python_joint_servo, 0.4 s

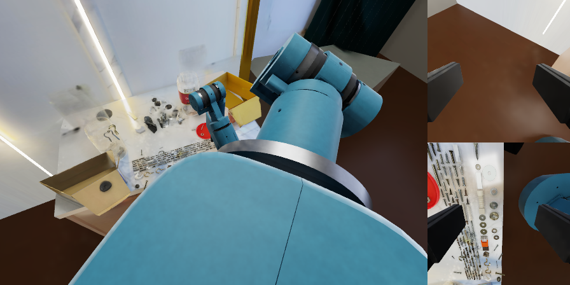R joints 112 -102 106 117 -23 -133 -74, 238 -502 130, 0 0 -100, -73 68 0, 72. L joints -79 -88 105 -102 18 45 -21, 527 426 44, 74 2 -67, 0 -100 -3, 72. Torso joints 343. Base. Head -63 54. Camera 27 -56 841, 26 -52 -81, -89 -45 0
right.servo_j([1.961, -1.779, 1.851, 2.039, -0.402, -2.327, -1.295])
right.gripper.move(0.072)
left.servo_j([-1.381, -1.540, 1.833, -1.778, 0.318, 0.791, -0.372])
left.gripper.move(0.072)
torso.move(0.343)
base.move(0.000, 0.000, 0.000)
head.move(-1.097, 0.949)

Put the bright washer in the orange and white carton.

right.servo_j([1.938, -1.782, 1.879, 1.986, -0.388, -2.242, -1.294])
right.gripper.move(0.032)
head.move(-1.095, 0.949)
